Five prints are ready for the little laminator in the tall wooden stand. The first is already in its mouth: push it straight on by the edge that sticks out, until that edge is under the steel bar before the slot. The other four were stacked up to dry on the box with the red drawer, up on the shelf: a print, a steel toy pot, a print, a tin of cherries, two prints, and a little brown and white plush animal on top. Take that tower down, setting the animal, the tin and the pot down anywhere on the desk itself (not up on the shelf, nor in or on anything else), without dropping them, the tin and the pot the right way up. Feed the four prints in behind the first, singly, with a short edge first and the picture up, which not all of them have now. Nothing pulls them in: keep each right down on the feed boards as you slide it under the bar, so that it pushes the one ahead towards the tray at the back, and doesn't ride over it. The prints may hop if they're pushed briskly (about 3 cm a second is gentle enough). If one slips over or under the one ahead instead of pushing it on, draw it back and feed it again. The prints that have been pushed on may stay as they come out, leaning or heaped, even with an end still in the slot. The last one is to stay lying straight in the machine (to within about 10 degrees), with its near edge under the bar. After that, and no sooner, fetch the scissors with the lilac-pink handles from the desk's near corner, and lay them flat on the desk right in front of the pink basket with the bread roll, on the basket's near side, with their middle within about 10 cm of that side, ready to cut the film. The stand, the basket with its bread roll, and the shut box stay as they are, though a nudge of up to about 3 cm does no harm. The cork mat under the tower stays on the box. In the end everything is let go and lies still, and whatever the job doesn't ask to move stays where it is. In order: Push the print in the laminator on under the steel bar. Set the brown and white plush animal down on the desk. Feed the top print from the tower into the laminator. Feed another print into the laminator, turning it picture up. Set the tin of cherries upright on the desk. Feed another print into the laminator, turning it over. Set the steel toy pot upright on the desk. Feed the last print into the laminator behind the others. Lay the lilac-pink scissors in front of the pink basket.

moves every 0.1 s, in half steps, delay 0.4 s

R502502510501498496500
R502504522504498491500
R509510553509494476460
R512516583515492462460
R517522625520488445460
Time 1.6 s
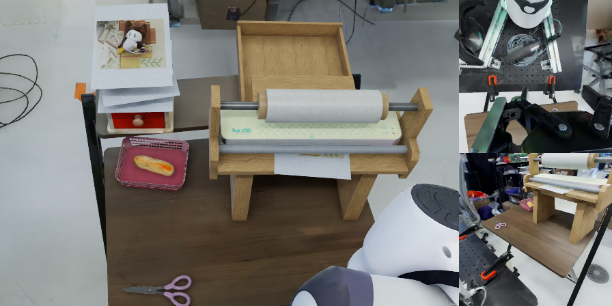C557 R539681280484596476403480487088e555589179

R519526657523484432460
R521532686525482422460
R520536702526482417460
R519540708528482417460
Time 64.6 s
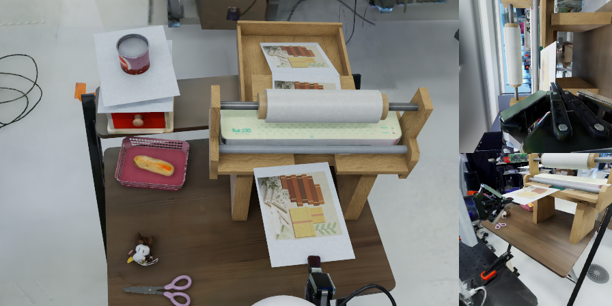C557 R551714335502507600501600493002e519593253

R526498497500510500499
R513498495
R504498497
hold
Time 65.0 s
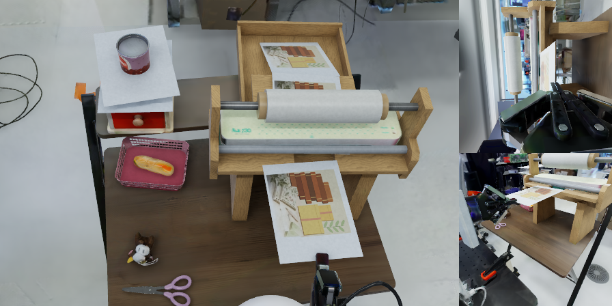C557 R556714336509507599501600493002e517594253

R497498496
R495498497
R495498497
R495498497
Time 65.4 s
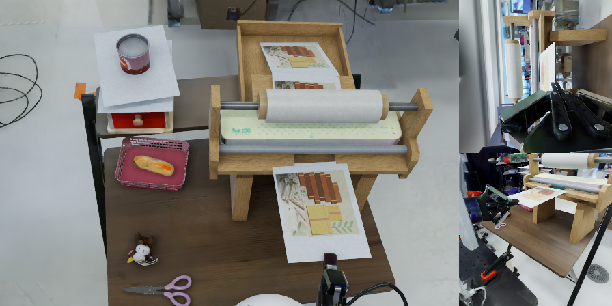C557 R558714336512507599500600493002e517594253

R495498497
R495498497
R495498497
R495498497
R496498499
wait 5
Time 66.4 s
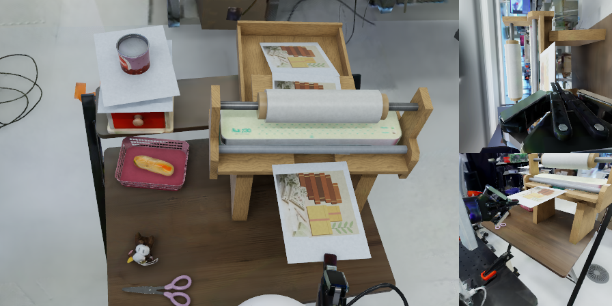C557 R558714336512508599500600492002e517594253

R499500504
R498500509
R499500515500502498499
R498500523500504498499e464514491
R500500529500506498499e455518489
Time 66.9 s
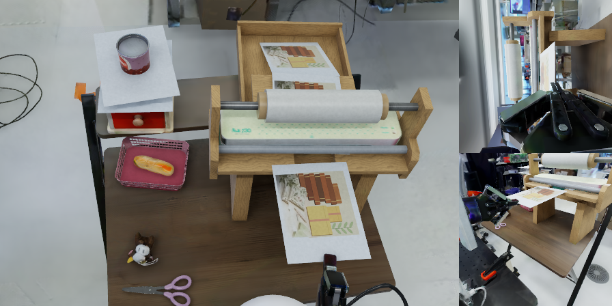C557 R558714336512508599500600492002e517594253

R500500533500508498499
R503502534502506498499
R507504535502506498499e449530502
R509504537e447532502
R509504537
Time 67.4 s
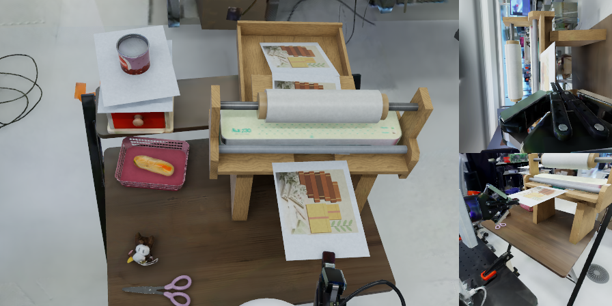C557 R558714337514508599500600492002e516594251

R509504537
R511504536
R511504536e446538505
R511504536e442540503
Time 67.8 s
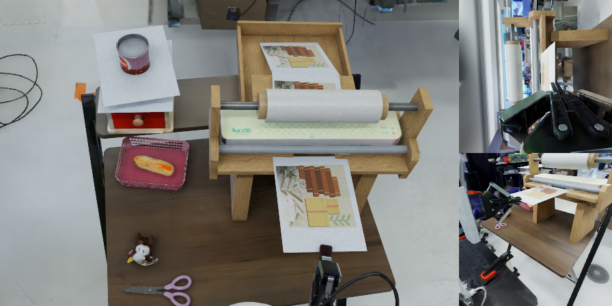C557 R557714340517508598500600492002e513595250

R510504539
R507506537
R508506539
R508504539e444544505
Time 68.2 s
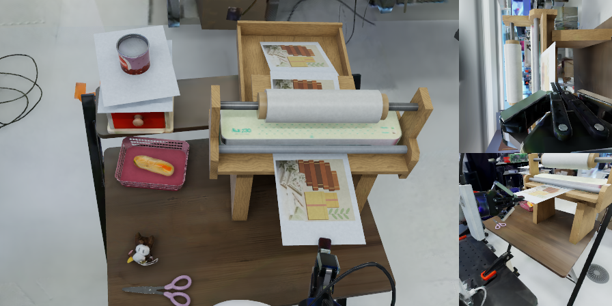C557 R557714344517508598501600492002e511596250

R510504539e444544503
R508504539
R508504541
R508504539
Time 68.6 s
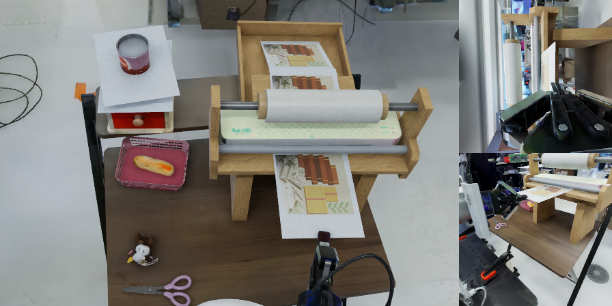C557 R557714347517508598501600492002e508598251

R507504537e450544506
R507504537e450544504
R508504539
R505504538
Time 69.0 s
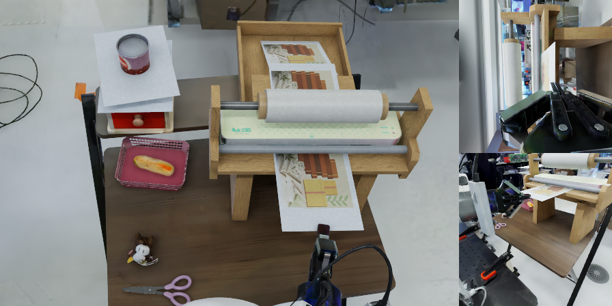C557 R557714351518508598501600492002e505601251

R505504538
R505504538
R506504540e456546507
R508504539e456546507
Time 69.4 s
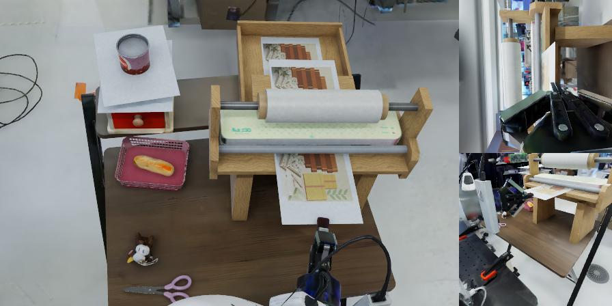C557 R557714354518508598501600492002e502603251

R506504540
R506506540
R503506538
R504506540
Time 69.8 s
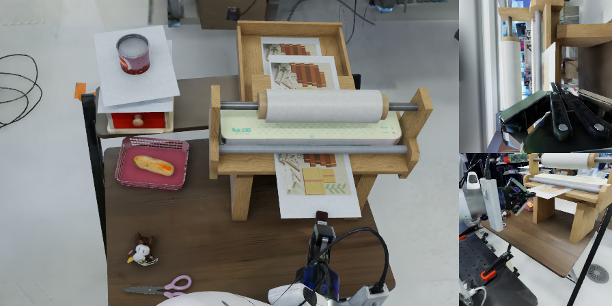C557 R557714357518508598501600492002e501605252

R506504540e463546509
R508504541e464546511
R508504549
R505506556
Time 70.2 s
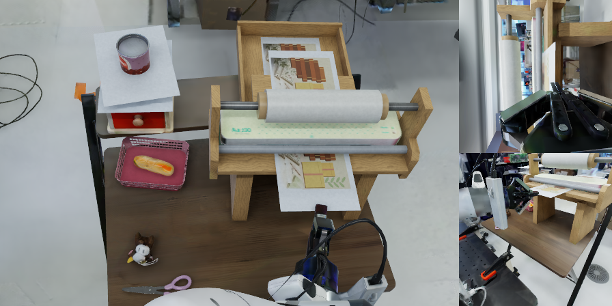C557 R557714361518508598501600492002e498607253

R504506562
R507506566504498501499
R508506570e476556533
R506506570
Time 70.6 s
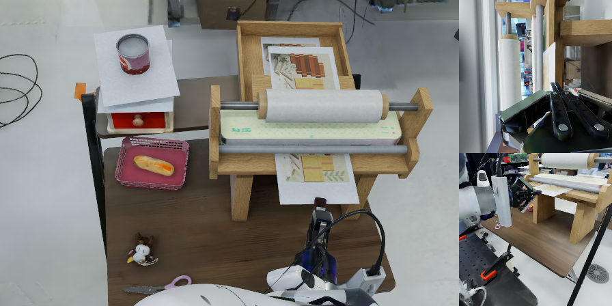C557 R556714364518508598501600492002e497610253

R504506573504498501499
R503506577507498503499
R501504579507498503499
R501504579507496503499
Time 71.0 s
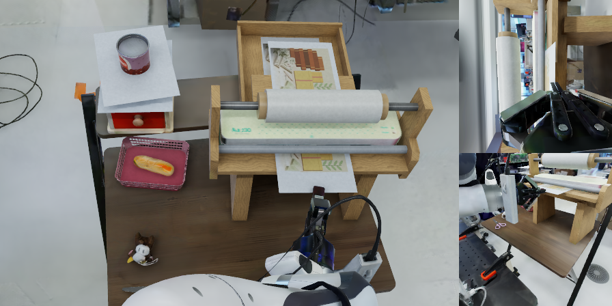C557 R557714371519507598501600492002e495613256

R502504571507496503499
R502502563507496503499e485552529
R501502549504496501499e484546522
R502502538
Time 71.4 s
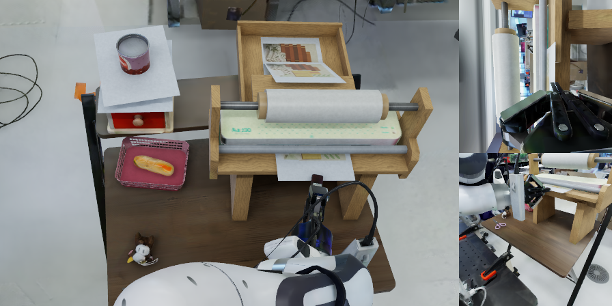C557 R556714378519507598501600493002e495616259

R502502530
R505502524
R506502521
R506502519
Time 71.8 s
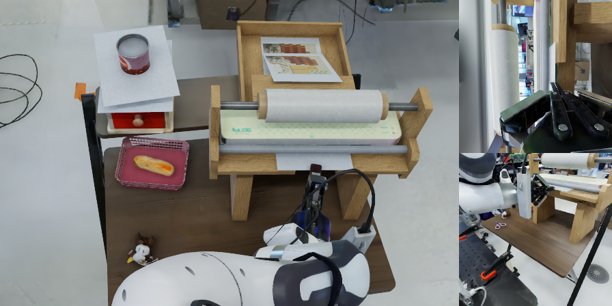C557 R556714383519506598501600494002e494619261

R505502517
R504502511
R502500508
hold
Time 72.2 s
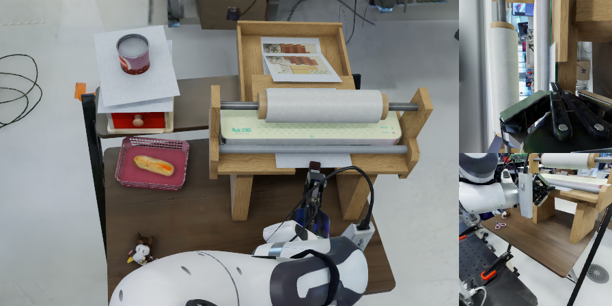C557 R556714385518505598501600494002e494621262

hold
R497498496
R497498496
R497498496
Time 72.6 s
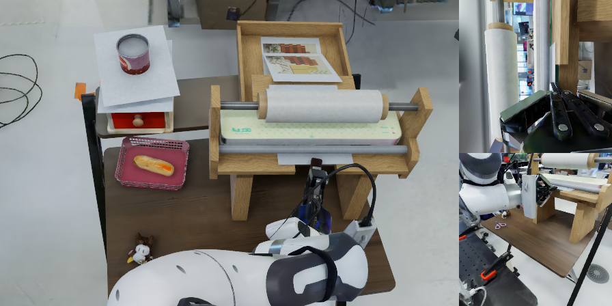C557 R557715387518504598501600495002e493623263

R499498496
R499498496
R499498496
R499498496
R499498496
R499498496500500502531
R499498496500502502531
R499498496500502502528
R499498496500500500518
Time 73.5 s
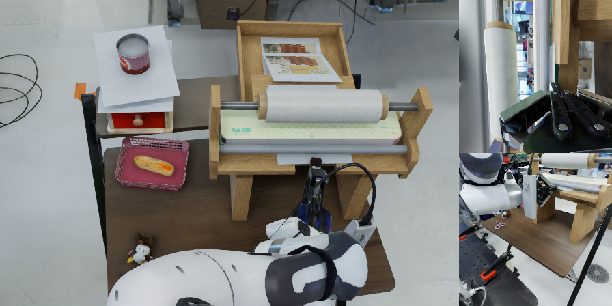C557 R557715387517505598501600495002e492624263

R500500488500500500510e487508488
R500502478e482510483
R499504464
R497502452
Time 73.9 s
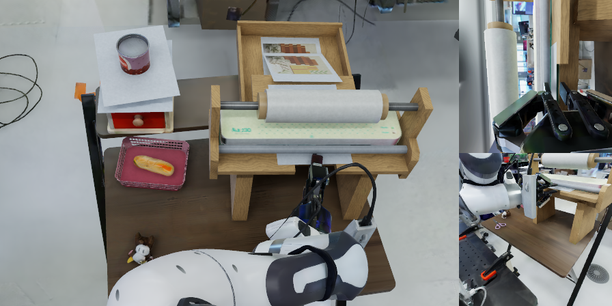C557 R557714387517505598500600495027e492623263

R498498460504500497500
R498494472505502495500
R502490487504506481468
R504488497502508467468
